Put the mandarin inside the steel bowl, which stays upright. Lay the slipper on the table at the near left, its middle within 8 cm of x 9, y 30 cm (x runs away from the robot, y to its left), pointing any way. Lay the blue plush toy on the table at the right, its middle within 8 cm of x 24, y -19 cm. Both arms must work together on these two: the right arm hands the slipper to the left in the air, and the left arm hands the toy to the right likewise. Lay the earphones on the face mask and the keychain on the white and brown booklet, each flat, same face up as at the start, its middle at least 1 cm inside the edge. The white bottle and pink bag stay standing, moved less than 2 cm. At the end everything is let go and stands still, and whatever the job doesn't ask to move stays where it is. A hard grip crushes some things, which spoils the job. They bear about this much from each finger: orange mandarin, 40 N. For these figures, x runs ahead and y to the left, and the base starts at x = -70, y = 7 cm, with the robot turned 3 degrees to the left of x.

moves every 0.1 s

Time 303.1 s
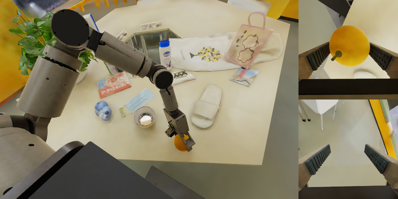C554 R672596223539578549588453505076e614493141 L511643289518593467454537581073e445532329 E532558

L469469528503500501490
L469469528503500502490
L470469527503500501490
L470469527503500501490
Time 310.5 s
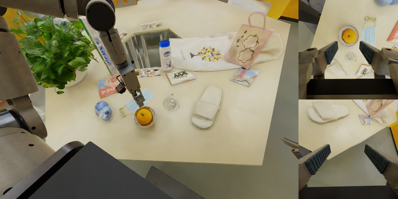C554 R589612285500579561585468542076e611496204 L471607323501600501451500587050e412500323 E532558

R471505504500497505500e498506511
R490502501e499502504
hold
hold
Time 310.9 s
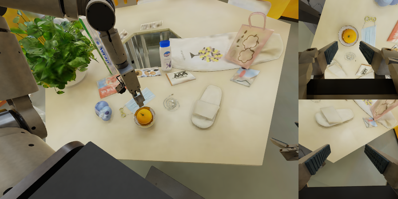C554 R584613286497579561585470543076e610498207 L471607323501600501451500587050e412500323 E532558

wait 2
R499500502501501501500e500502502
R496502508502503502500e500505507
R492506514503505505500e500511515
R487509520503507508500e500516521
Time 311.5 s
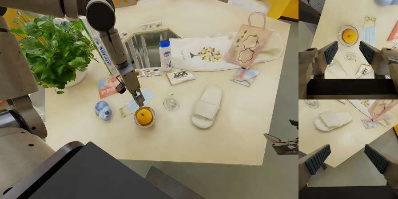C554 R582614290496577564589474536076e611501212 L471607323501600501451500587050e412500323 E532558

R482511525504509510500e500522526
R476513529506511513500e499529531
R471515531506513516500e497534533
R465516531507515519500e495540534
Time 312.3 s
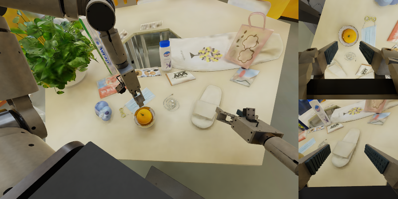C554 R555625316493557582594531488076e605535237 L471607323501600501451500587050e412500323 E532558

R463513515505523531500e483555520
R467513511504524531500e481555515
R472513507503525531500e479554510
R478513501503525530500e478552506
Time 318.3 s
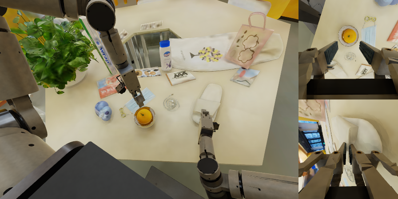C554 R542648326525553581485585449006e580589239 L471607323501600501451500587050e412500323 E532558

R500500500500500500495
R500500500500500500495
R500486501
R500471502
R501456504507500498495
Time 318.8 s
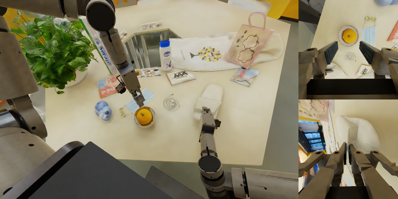C554 R542639327525551582485586451004e581585240 L471607323501600501451500587050e412500323 E532558

R502446506514500496496
R502444507515500496500
R502445507515500496500
R500470504509500498500
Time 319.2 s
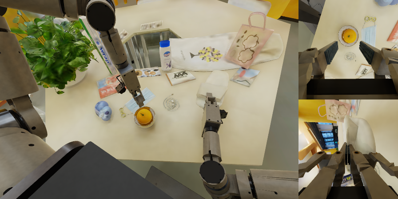C554 R543617330528532591491595469001e582580242 L471607323501600501451500587050e412500323 E532558

R499495501
hold
hold
hold
R500497500e500499500
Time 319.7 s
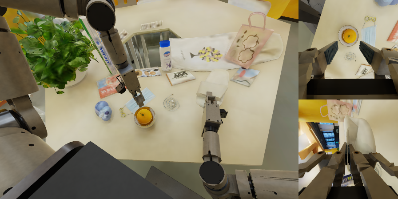C554 R543616330528531591491595471001e582579242 L471607323501600501451500587050e412500323 E532558

R502491503504500500500e501497501
R504483507509499499500e503495501
R504474509513498499500e505492502
R503467509516497499500e506489502
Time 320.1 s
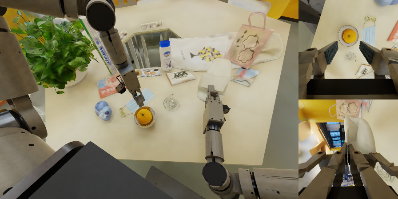C554 R544607333526516595492599486000e584576243 L471607323501600501451500587050e412500323 E532558

R501461508519495498500e507487502
R499457507521492498500e509486502
R495456503522489498500e511484502
R490456498522485498500e511482502
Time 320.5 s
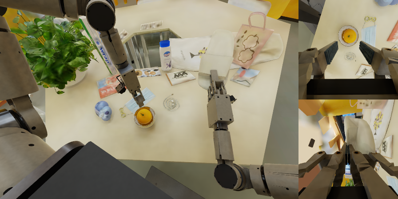C554 R542588335511483598493598517000e587570244 L471607323501600501451500587050e412500323 E532559

R485458493522482497500e511480501
R483464487520480496500e510479500
R481474482516477496500e512478500
R480483478512474494500e513477499
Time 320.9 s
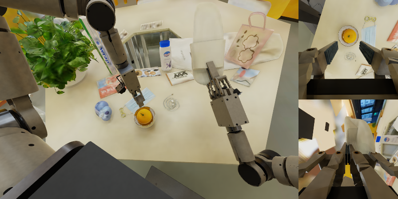C554 R533574328477457588488590541000e592561244 L471607323501600501451500587050e412500323 E532559

R482493473509473492500e513476498
R487503471504473491500e512476497
R491513469500473489500e512476496
R499521469496475487500e511477495
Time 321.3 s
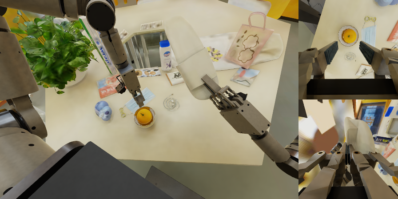C554 R528577315438461568483591537000e597551242 L471607323501600501451500587050e412500323 E532559

R507527470492478486500e511477494
R515531471490480486500e510478493
R522533473488483486500e509481493
R527532474486487485500e509480493
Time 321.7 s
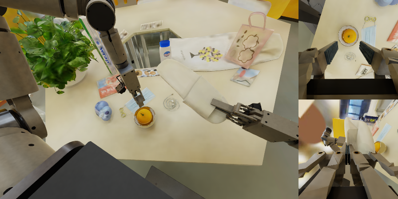C554 R534591302414487550495598517000e602542239 L471607323501600501451500587050e412500323 E532559

R530528477486490486500e508482493
R531525480487492488500e507486493
R530521483488495490500e506489494
R526517486491497491500e504490495
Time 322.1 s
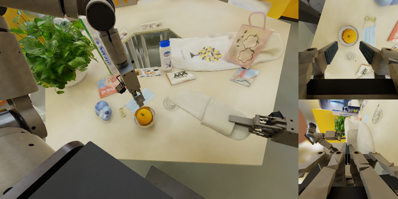C554 R547601293409512541512599498000e604536237 L471607323501600501451500587050e412500323 E532559

R519511491493498493500e503493496
R511506495496499496500e502496498
R504502498e501500500
hold
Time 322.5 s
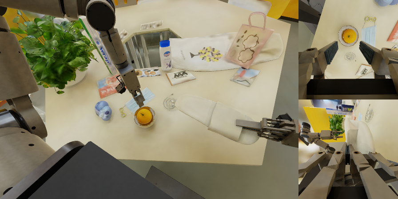C554 R551604291410518539517598493000e605534236 L471607323501600501451500587050e412500324 E532559

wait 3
L500501498498500500500e500502502
L502503491494500500500e500505506
L504506481488501499500e501511511
L506509473483501498500e501516516
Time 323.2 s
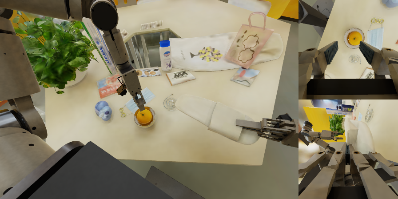C554 R551604291410518539517598493000e605534236 L472609317502599487452512587050e412503327 E532559

L509508468479501497500e501521520
L513505464475501495500e501527523
L517501464473500493500e500531524
L522497467471499491500e499535525
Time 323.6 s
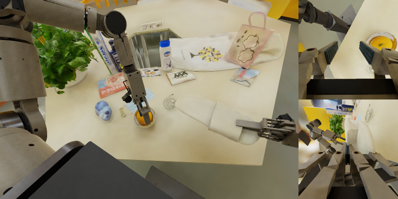C554 R551604291410518539517598493000e605534236 L479610301511586450456549575050e412515336 E532559

L526492473470497488500e497539524
L528489483472495485500e494541522
L531488494472492483500e493543520
L531489506475489483500e492543517
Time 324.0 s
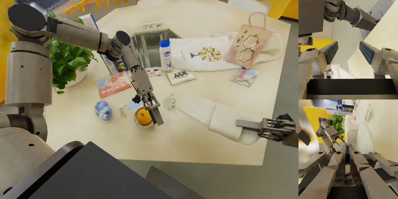C554 R551604291410518539517598493000e605534236 L492604296534552421468585542050e410533346 E532558

L530492518478486482500e490544514
L527496528481484482500e489542511
L521503535485483485500e488539507
L515508539489482487500e488536505
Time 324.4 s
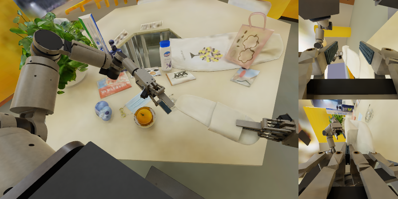C554 R551604291410518539517598493000e605534236 L503602309563518424485598512050e405550350 E532558

L510511540491482488500e488532502
L506514538493484491500e490528501
L502515532496486494500e491522500
L499512523498490496500e492515499
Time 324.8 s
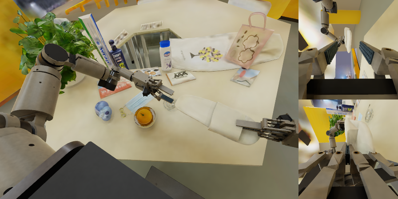C554 R551604291410518539517598493000e605534236 L506607324580503440497600501050e401561350 E532558

L499507513499494498500e496509499
L500503505e499504500
hold
hold
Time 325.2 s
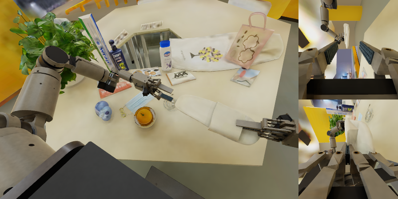C554 R551604291410518539517598493000e605534236 L506609326582502443498600501050e401563350 E532558

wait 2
L514499491e509502500
L538498474e524502499
L540497470e527502498
L519498483e514502499
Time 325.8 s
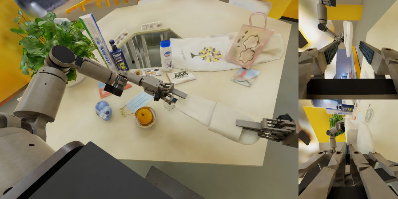C554 R551604291410518539517598493000e605534235 L518608318582502443498600501050e407563350 E532558

L503500496
hold
hold
hold
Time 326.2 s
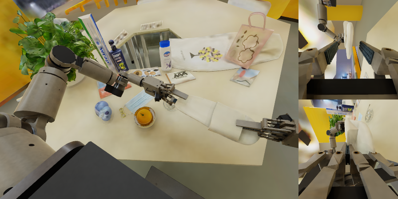C554 R551604291410518539517598493000e605534235 L518608317582502443498600501050e408563350 E532558

L500500500500500499460
L500500500500500500460
L500500500500500500461
L500500500500500500480
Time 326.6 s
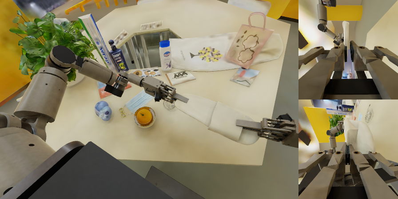C554 R551604291410518539517598493000e605534235 L518608317582502443498600501006e408563350 E532558

L500500500500500500495
hold
hold
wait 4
R500500500500500500514
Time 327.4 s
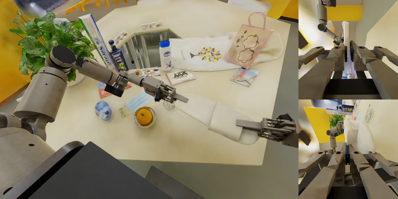C554 R551604291410518539517598493002e605534235 L518608317582502443498600501005e408563350 E532558

R500500500500500500514
R500500500500500500511
hold
hold
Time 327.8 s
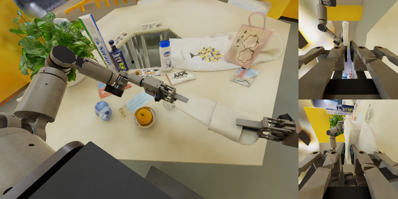C554 R551604291410518539517598493012e605534235 L518608317582502443498600501006e408563350 E532558

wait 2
R506499498
R511498496
R513497495
R513497495
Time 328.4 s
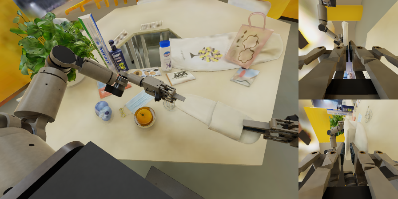C554 R555603289410518539517598493013e607533234 L518608317582502443499600501001e408563350 E532558

R513497495
R513496495
R512497496
R510498496
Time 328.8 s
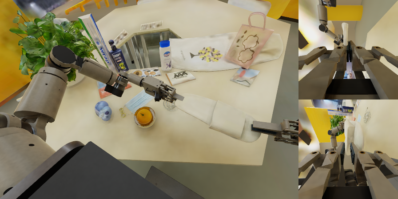C554 R561601287410518539517598493013e610532233 L518608317582502443499600501001e408563350 E532558

R517479493500500501540
R524460491500500500540
R515474495500500500540
R504494499500500500533
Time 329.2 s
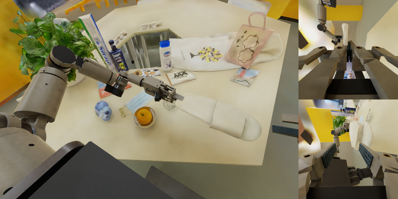C554 R567591284409518538516598493060e612526229 L518608317582502443498600501001e408563350 E532558

R500500500500500500520
R500500500500500500510
hold
hold
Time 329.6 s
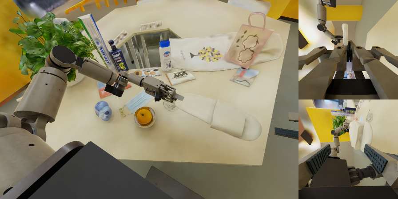C554 R567591284409518538516598493074e612526229 L518608317582502443498600501001e407563350 E532558

hold
L499500501e499501500
L494498504e494501500
L488494509499499499500e486501501
L481491513498498498500e478501501
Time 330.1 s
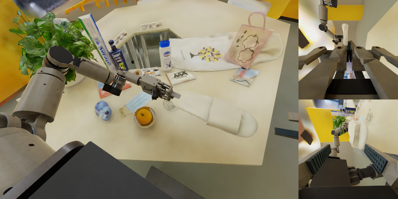C554 R567591284409518538516598493074e612526229 L514606320582500443500600500001e403564350 E532558

L475490516498498498500e470502500
L469489518499497498500e463502498
L463488520499496498500e457501496
L457486520499496498500e452501492
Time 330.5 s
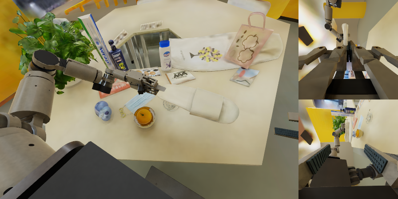C554 R567591284409518538516598493074e612526229 L500601327585497447502600498001e386564348 E532558

L453486518500496498500e449502487
L449487517501495498500e446503482
L445489514501494498500e445503476
L442490510502494498500e445503470
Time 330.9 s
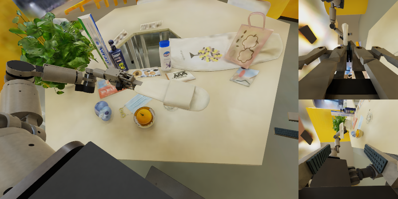C554 R567591284409518538516598493074e612526229 L477596333588495453506600500001e363565339 E532558

L442492505502495500500e447504464
L442495501502494501500e449504458
L441499496503493502500e451503452
L444502492504493503500e456503447
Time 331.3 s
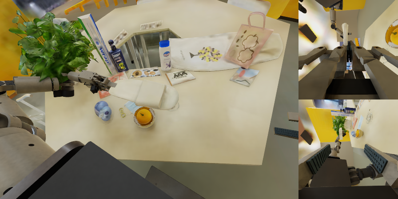C554 R567591284409518538516598493074e612526229 L452594333592499461504600505001e342567320 E532559

L445505488504493504500e461503443
L448509483502492506500e467503440
L452508482503491506500e473504436
L455513479503492508500e480503437
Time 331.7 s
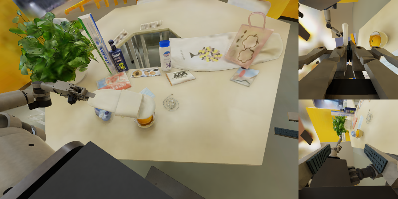C554 R567591284409518538516598493074e612526229 L430598325595509471493599509001e328568294 E532559

L459515478502492509500e487502438
L464516477501491509500e493502439
L468518477501491509500e498502442
L471518477500492509500e503501446
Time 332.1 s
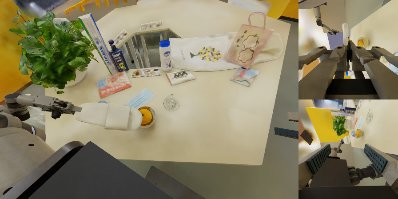C554 R567591284409518538516598493074e612526229 L414606314596523483479597509001e325569269 E532559

L475517478499492509500e506501451
L479516481499492509500e509500456
L482514483498493508500e509500464
L486512485498494506500e509500470
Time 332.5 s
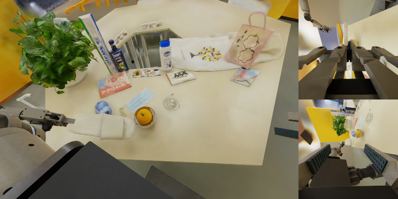C554 R567591284409518538516598493074e612526229 L406612306594534493466594504001e328569251 E532559

L489510488499495505500e509500476
L492508491499497504500e507500483
L496504495499498502500e504500492
L498501499e502500497
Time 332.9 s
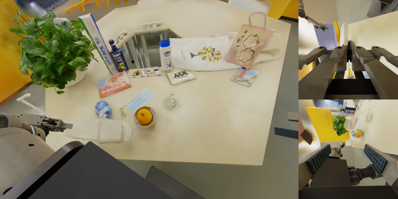C554 R567591284409518538516598493074e612526229 L403615303592538496462592502001e331569245 E532559

hold
hold
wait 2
L500506500
L499512500
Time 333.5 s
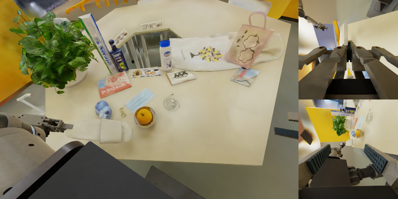C554 R567591284409518538516598493074e612526229 L403617303592539496461592501001e331570245 E532559

L499514500
L499514500
L499513500
L499513500
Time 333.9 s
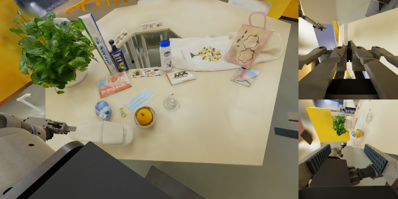C554 R567591284409518538516598493074e612526229 L402623303592539496461592501001e331572246 E532559

L499514500
L499513500
L499512500500501501500
L499513500
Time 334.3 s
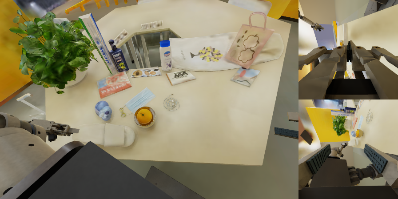C554 R567591284409518538516598493074e612526229 L402629303592539496461592502001e331575247 E532559

L499514500
L499513500
L499513500
L499514501
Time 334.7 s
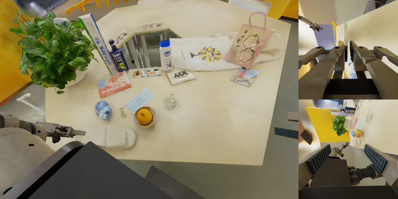C554 R567591284409518538516598493074e612526229 L401634303592539496461592502006e331578248 E532559

L499514501
L499513500500500500495
L498513500500500500494
L497514500500500500493
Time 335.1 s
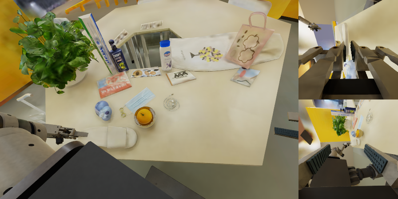C554 R567591284409518538516598493074e612526229 L401640303592539496461592502010e331580250 E532559

L496514500
L496514500
L496514500
L497513500
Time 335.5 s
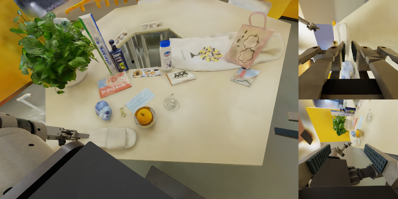C554 R567591284409518538516598493074e612526229 L399646303592539496461592502013e332583252 E532559

L497513501
L496514501
L498509500
L498501500500500500514
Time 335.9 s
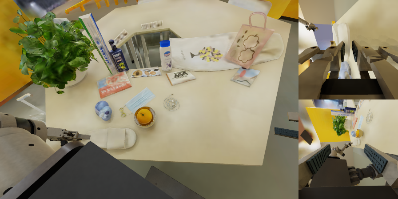C554 R567591284409518538516598493074e612526229 L398650303592539496461592502016e332585253 E532559

L497498500500500500508
L493499500500500501505
L491499500
L491500500
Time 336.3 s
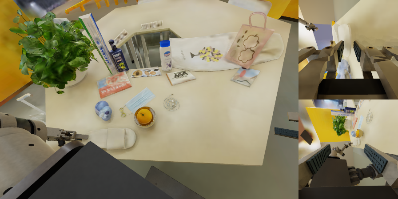C554 R567591284409518538516598493074e612526229 L395649303592540496460592502023e331584254 E532559

L492500501
L493500501
L493500500
L494500500
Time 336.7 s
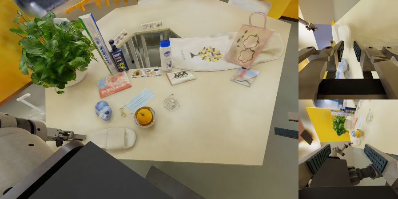C554 R567591284409518538516598493074e612526229 L392649303592540496460592502023e331584255 E532559

L495500500
L495500500
L495500501
L496500501
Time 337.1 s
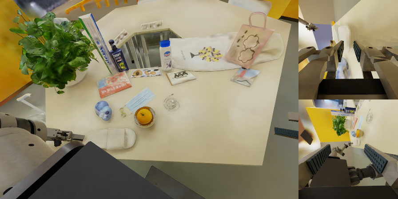C554 R567591284409518538516598493074e612526229 L390649304592540496460592502023e331584255 E532559

L497500500
L497500500
L497500500
L497500500
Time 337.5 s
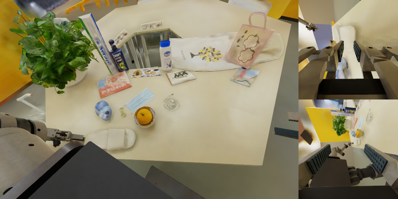C554 R567591284409518538516598493074e612526229 L388649304592540496460592502023e331584256 E532559

L498500500
L498500500
L497500500
L497500500
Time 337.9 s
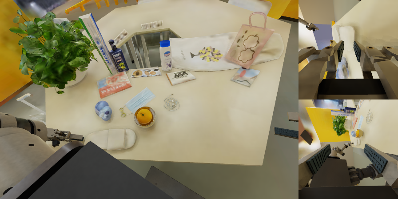C554 R567591284409518538516598493074e612526229 L387649304592540496460592502023e330584256 E532559

L498500501
L498500501
L498500500
L498500500
